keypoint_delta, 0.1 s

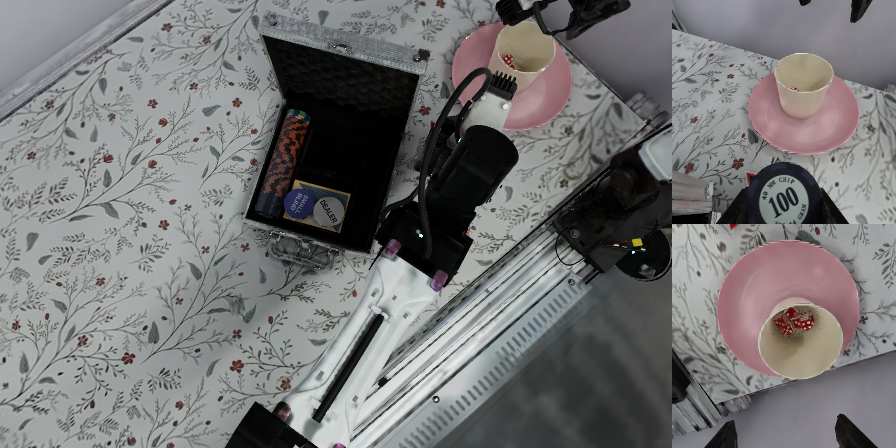R 295 576 425, 1 100 0, -36 1 93, 58. L 177 614 277, 36 49 79, 91 0 -42, 39. Camera 767, -1 97 23, 100 1 0

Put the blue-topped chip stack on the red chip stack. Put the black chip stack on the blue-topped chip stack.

R500500500501500496498500504 L500500500519500491481500509
